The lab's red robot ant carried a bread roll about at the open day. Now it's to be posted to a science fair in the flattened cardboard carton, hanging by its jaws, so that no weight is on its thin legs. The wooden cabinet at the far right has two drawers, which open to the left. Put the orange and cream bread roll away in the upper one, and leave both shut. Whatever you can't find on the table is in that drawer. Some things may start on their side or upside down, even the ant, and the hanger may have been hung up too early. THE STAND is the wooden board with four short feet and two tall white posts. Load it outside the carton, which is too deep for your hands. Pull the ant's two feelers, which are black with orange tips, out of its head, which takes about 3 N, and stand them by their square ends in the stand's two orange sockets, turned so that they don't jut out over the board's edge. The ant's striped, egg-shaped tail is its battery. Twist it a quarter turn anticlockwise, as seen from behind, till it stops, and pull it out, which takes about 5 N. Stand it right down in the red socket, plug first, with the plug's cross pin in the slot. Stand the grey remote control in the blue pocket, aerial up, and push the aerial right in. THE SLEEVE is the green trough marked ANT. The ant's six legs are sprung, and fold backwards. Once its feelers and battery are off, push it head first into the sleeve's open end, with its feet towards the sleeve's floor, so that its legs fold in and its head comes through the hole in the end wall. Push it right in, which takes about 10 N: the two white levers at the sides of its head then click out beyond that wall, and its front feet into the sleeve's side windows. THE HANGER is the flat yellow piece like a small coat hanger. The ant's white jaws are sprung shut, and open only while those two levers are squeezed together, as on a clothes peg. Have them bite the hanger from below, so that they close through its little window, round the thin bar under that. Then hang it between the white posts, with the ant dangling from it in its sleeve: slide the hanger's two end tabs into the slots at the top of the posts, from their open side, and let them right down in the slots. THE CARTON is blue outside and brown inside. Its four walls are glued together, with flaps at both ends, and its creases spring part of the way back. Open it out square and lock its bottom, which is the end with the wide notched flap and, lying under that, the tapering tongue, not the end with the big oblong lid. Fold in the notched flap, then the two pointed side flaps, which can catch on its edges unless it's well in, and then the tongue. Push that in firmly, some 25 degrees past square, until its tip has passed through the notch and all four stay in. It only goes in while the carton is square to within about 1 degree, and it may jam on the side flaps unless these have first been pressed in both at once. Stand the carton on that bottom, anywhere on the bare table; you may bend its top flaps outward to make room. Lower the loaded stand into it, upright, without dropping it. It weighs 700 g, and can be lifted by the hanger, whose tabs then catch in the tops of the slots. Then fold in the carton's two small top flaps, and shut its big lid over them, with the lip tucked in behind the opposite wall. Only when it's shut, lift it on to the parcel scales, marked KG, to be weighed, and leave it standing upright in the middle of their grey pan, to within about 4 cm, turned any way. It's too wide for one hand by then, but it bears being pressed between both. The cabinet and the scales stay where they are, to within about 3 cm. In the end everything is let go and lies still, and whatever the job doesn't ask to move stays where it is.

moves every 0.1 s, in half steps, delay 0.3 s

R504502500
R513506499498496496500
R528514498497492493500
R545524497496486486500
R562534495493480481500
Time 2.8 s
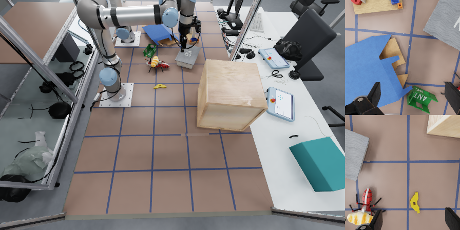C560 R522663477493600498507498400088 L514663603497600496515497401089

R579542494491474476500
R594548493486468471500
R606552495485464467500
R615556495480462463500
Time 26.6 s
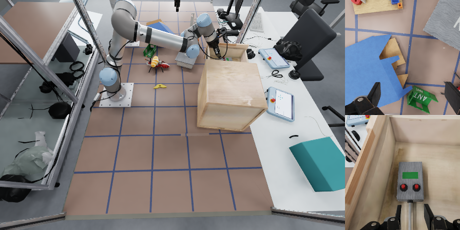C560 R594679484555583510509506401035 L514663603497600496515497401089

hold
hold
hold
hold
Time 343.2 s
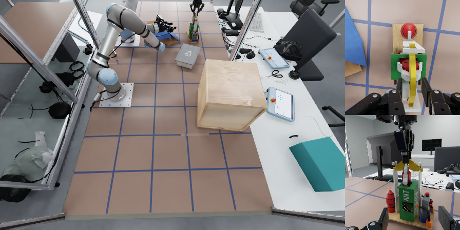C560 R512697609587512547548500412073 L561688637501600499599499516031

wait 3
L500486500
L500474500
L500462500
L500454500
L500460500
L500458500
L501458502
L501454502
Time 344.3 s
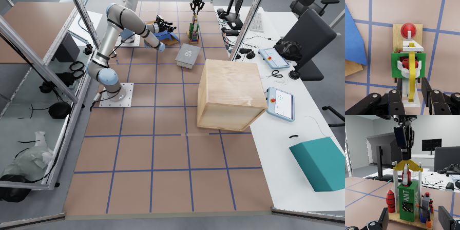C560 R512697609587512547548500412073 L561685637501600499599499516031

L501450502
L499458503
L498470501
L498480501
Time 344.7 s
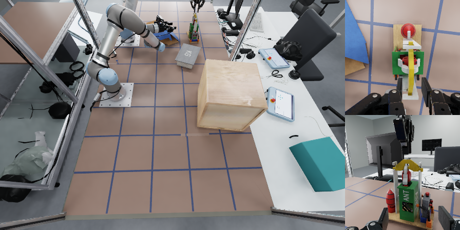C560 R512697609587512547548500412073 L561680637501600499599499516031

L500488500
L500494500
L501496502
hold
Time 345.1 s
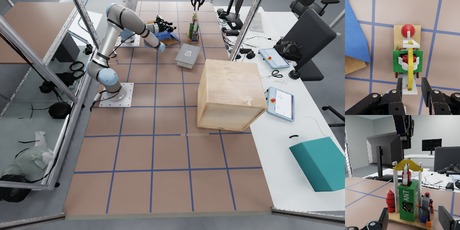C560 R512697609587512547548500412073 L561676637501600499599499516031

hold
hold
hold
hold
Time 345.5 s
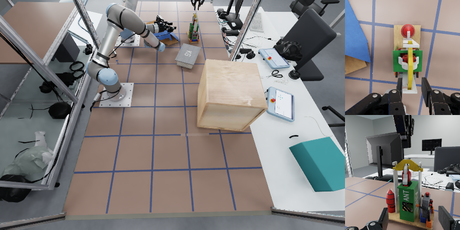C560 R512697609587512547548500412073 L561676637501600499599499516031

hold
L484512512497496504500
L442540547491486513500
L381578589480470529500
L308614623469452543500
L330598604473458537500
L284612606464448546500
L257612590459440548500
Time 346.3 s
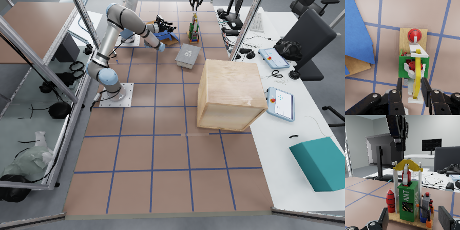C560 R512697609587512547548500412073 L555680643496600496598505521031

L301588565465452538500
L289584548461446540500
L303572528462450536500
L334556514468456531500
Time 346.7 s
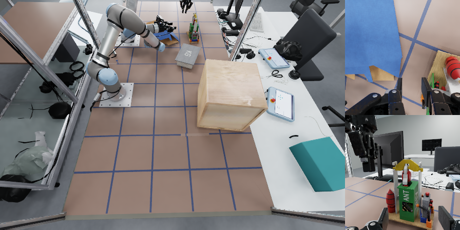C560 R512697609587512547548500412073 L530693656480596479588527539031

L381538505475468523500
L427522499484480514500
L462512498492490506500
L481506498495496504500
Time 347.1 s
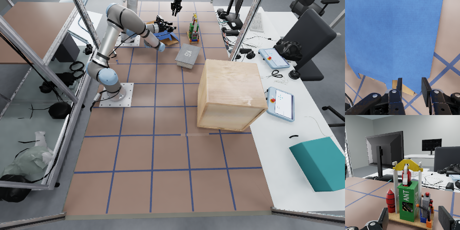C560 R512697609587512547548500412073 L507702661472588460573546550031

L490504498
L495502498
hold
hold
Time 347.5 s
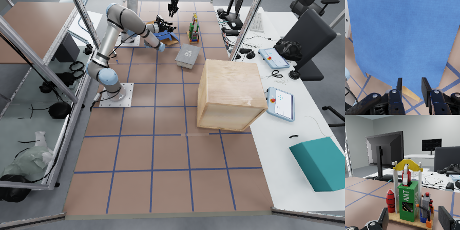C560 R512697609587512547548500412073 L500704661471584454568551552031

hold
hold
L494504507500496500500
L476516520493488503500
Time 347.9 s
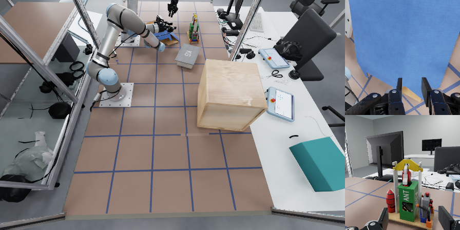C560 R512697609587512547548500412073 L499704661471584454568552552031

L448532540486472509500
L416548557476454514500
L383562570465436521500
L354570575456420523500
L334574574446408525500
L324570563439398524500
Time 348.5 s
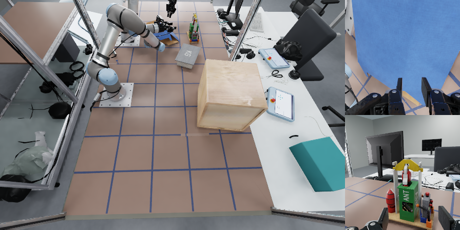C560 R512697609587512547548500412073 L494708665473580447561557556031

L324562549433390522500
L333550534430386520500
L349536522430386515500
L370522515432392510500
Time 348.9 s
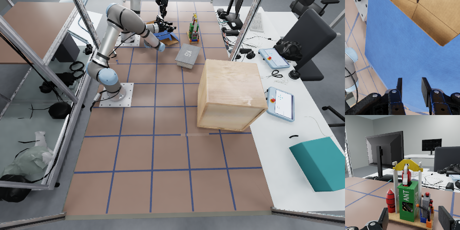C560 R512697609587512547548500412073 L475717674489565424532574559031

L392510509436400506500
L415502507443412500500
L436498506452426501500
L456496505464446499500
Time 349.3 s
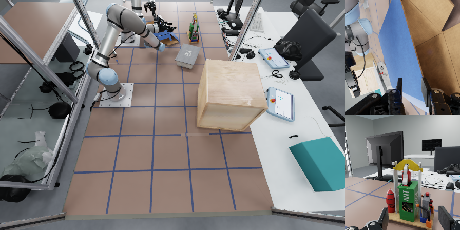C560 R512697609587512547548500412073 L455722678525541412502591542031

L473496504478464499500
L486496502487480500500
L494498501493488499500
L498498501497494499500
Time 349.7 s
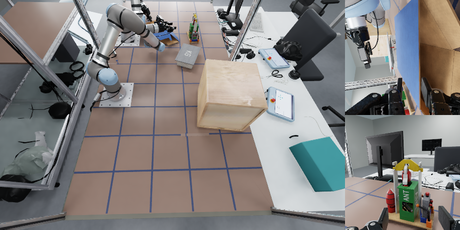C560 R512697609587512547548500412073 L447722678552523418491597521031

hold
hold
hold
hold
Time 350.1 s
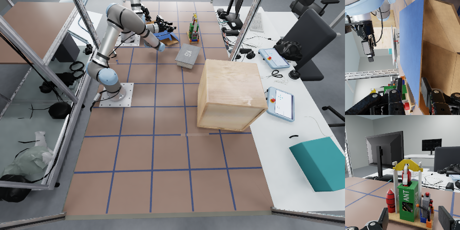C560 R512697609587512547548500412073 L445722678558519421490598517031

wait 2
L506508495500500500494
L514516487501500502494
L520524482501500502494
L525528477
L527530474
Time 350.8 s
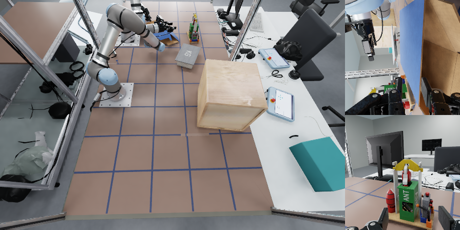C560 R512697609587512547548500412073 L446722678558519421490598517031

L527528477
L525524473
L526520470
L527516468
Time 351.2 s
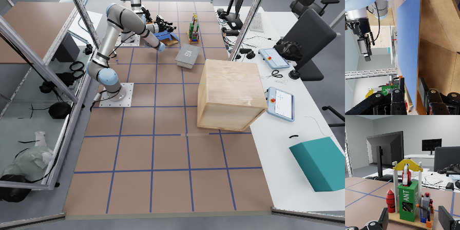C560 R512697609587512547548500412073 L448725676558520421490598517025

L526514466
L527512463
L527512463
L526506466497500499500
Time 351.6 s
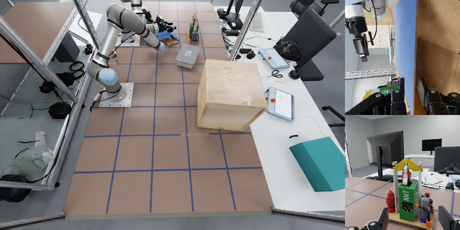C560 R512697609587512547548500412073 L451727673558520421490598517025

L522502467494500496500
L518490476484500490500
L510480484475500485500
L507480490478500486500
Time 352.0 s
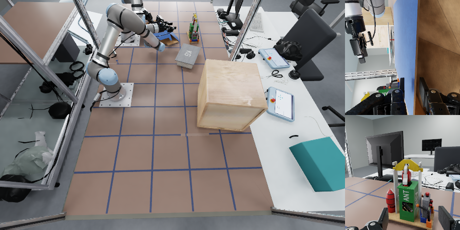C560 R512697609587512547548500412073 L454728669558519421490598517025

L503486496482500491500
L502492499490500493476
L500496500494500496476
L500498500496500497476
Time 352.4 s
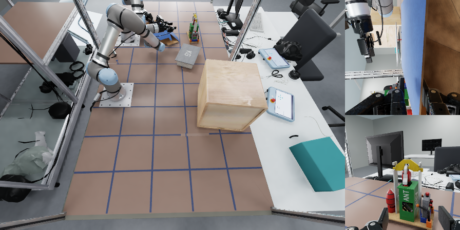C560 R512697609587512547548500412073 L456727666559511420494599509025

hold
L500500500500502500490
hold
hold
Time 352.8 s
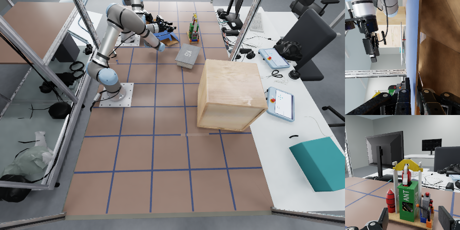C560 R512697609587512547548500412073 L456726666559507420497600506007

hold
hold
hold
hold
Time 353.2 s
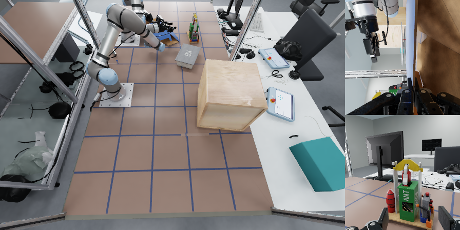C560 R512697609587512547548500412073 L456726666559507420497600506004

hold
L500488500497498499497
L500476500
L500464500495498498497
L500456500494498496497
L500452500494500496497
L501450502494500496497
L501450502494500496497
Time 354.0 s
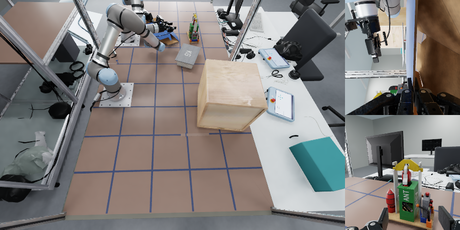C560 R512697609587512547548500412073 L456724666559506419497600505004

L501448502496500495497
L500460500
L500472500
L500484500
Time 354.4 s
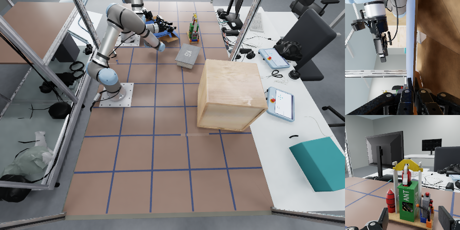C560 R512697609587512547548500412073 L456718666559503419498600503004

L500492500
hold
hold
hold
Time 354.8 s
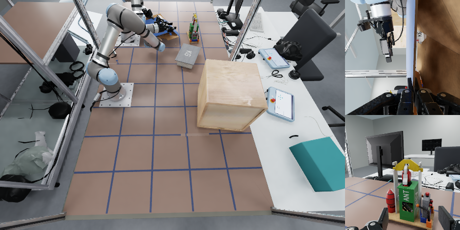C560 R512697609587512547548500412073 L456714666559502419499600502004

hold
hold
hold
R503500501
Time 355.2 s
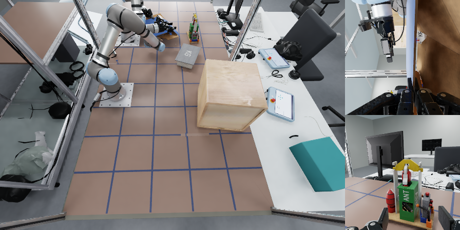C560 R512697609587512547548500412073 L456713666559502419500600502004

R510500502503498505500
R521500501505498515500
R532502503508496527500
R541502498512496539500
R549508492515498550500
R555512485520500561500
R554516475523504573500
R550520461526508583500
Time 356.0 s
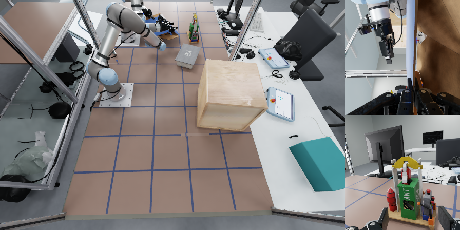C560 R515697610585519549549507413073 L456714666559502419500600502004

R539524446527514591500
R526526433531520598500
R511526420531526603500
R495524410532534606500
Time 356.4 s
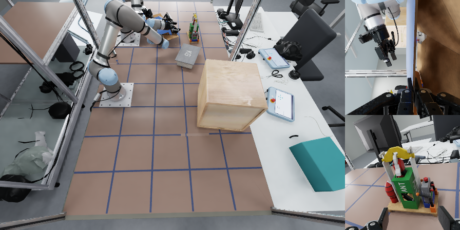C560 R522699607577538551543528414073 L456714666559502419499600502004

R481518403530540607500
R466514399530544605500
R455508400525546601500
R449502405522546594500
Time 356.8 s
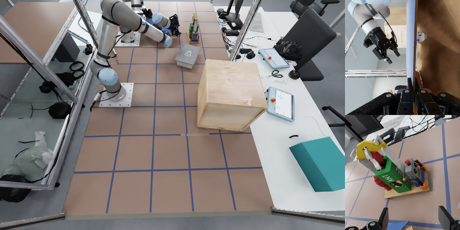C560 R525702599561561551517552417073 L456714666559502419499600502004

R444498414520544586500
R447494425517540574500
R453494438513534560500
R464494455510526544500
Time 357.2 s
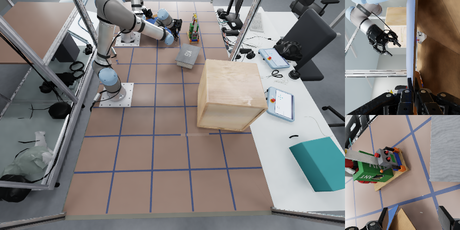C560 R520703587540577549478560424073 L456714666559502419499600502004

R476496472505516529500
R485498483503510516500
R491498491502504508500
R496500495
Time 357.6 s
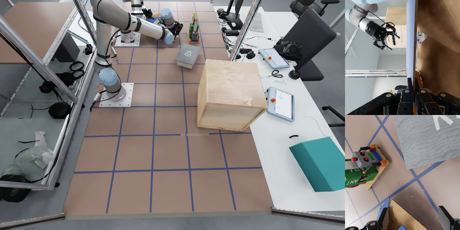C560 R515703579526583549451555432073 L456714666559502419499600502004

hold
hold
hold
R499504494500502504500
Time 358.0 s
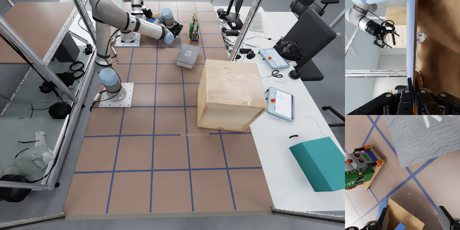C560 R514702578524584549447553434073 L456714666559502419499600502004

R503516479500510513500
R510532456498522529500
R514550427499536549500
R516564398498550567500
R515572372499566587500
R510574352499580602500
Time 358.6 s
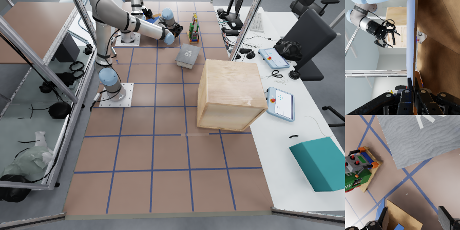C560 R514704575520585548441550436073 L456714666559502419499600502004

R502568335499594615500
R494556328499604624500
R487538327499612631500
R484518333499614635500
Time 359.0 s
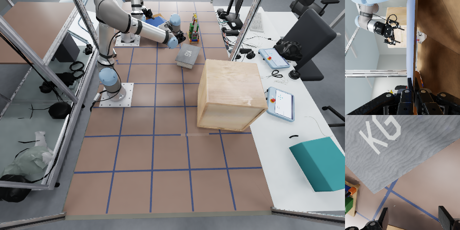C560 R515712560503589545414525455073 L456714666559502419499600502004

R483500342499616635500
R486482356498612633500
R490468370500606626500
R496460387500596617500
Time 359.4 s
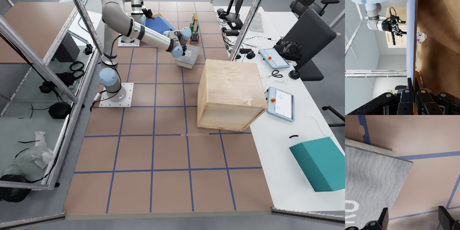C560 R514718540476584549404474498073 L456714666559502419499600502004

R501456404499584602500
R504460423500568584500
R505468445500550562500
R505480464501532539500
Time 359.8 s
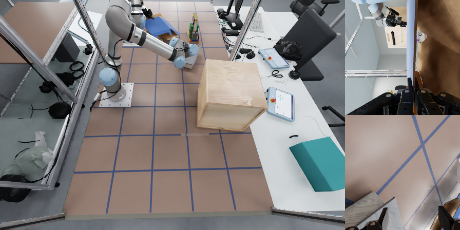C560 R512715523461566564438430535073 L456714666559502419499600502004

R504488480502518523500
R504496489501508513500
R503500496501504506500
hold
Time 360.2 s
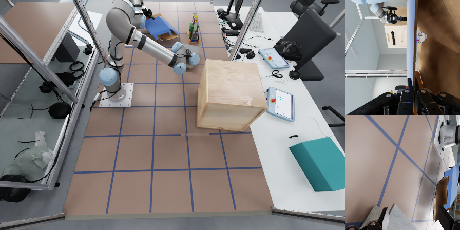C560 R512711516460555573471416546073 L456714666559502419499600502004

hold
hold
hold
hold
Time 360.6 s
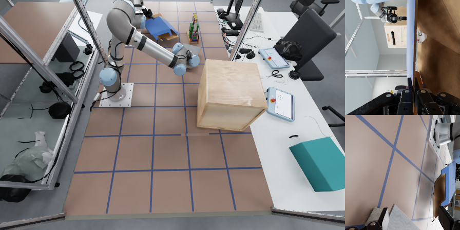C560 R513710515460553575475415547073 L456714666559502419499600502004

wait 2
L506496504497500504497
L521488512493504512497
L542474524485506525497
L568458537478510537497
L592442541472514549497
L611430539469516556497
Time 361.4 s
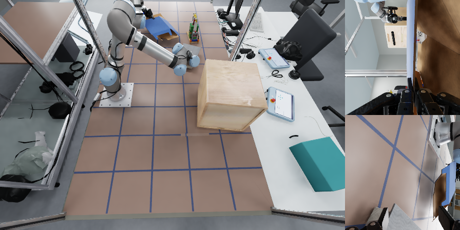C560 R513710515460553575475415547073 L457713666559502419498600501004

L621424532470516558497
L614426522474514552497
L594440511480510542497
L564458505487506528497
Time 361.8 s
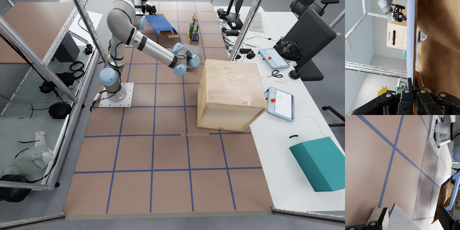C560 R513710515460553575475415547073 L467707671554504416479597491004

L538476502491504518497
L521486501495502509497
L510494502
L505498502
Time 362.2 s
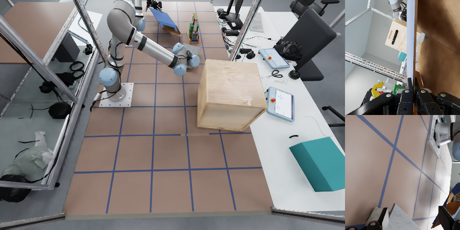C560 R513710515460553575475415547073 L478700673549505413461591484004

hold
hold
hold
L502500495499500503497
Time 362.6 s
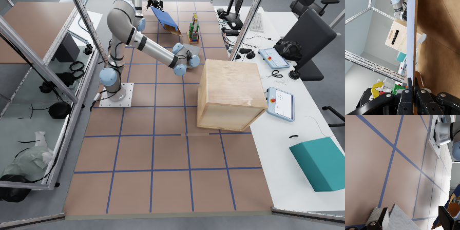C560 R513710515460553575475415547073 L480698673548506412459590483004

L508498479495502509497
L515496457492504517497
L524494429487506528497
L532492399483508539497
L535490373479510550497
L537490348474512558497
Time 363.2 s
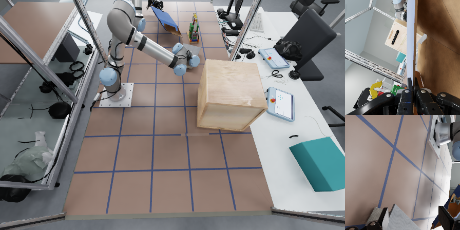C560 R513710515460553575475415547073 L481698671547505412455588481004

L534490327472512566497
L526492311472514573497
L517494302472514577497
L506496296473514579497
